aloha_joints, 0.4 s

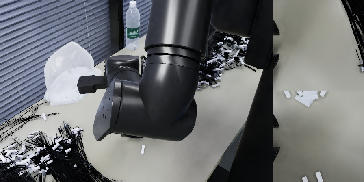R joints -25 -15 95 -102 -120 -69 -78, 179 19 46, 0 0 -100, -91 -42 0, 29. L joints 19 40 -28 -117 106 11 75, 177 199 48, 0 0 -100, 63 -78 0, 29. Camera -246 665 707, 49 -60 -63, -77 -63 0
[0.333, 0.700, -0.496, -2.043, 1.855, 0.190, 1.316, 0.28, -0.445, -0.257, 1.662, -1.780, -2.099, -1.203, -1.365, 0.28]

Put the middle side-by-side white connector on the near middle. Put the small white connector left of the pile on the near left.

[0.395, 0.786, -0.540, -2.042, 1.794, 0.243, 1.202, 0.00, -0.486, -0.141, 1.860, -1.699, -2.128, -1.073, -1.322, 0.00]
